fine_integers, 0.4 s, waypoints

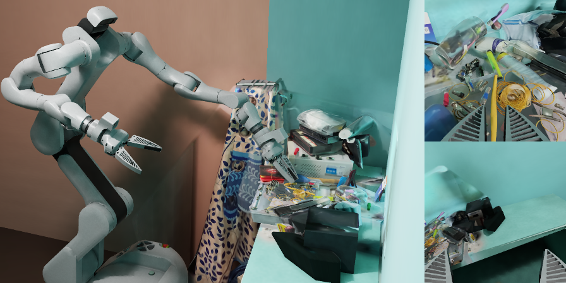R 344 -265 301, 92 1 -38, -10 -96 -28, 119. L 770 172 111, 67 -18 -72, -25 -97 1, 25. Camera 1074 -1599 916, -33 88 -34, 94 35 0
34389,-26549,30050,-24509,3626,-16311,11869,77000,17150,11100,28013,-3532,11310,2491

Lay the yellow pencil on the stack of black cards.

34389,-26549,30050,-24510,3626,-16311,11869,77574,17252,9829,27950,-3526,11501,2502
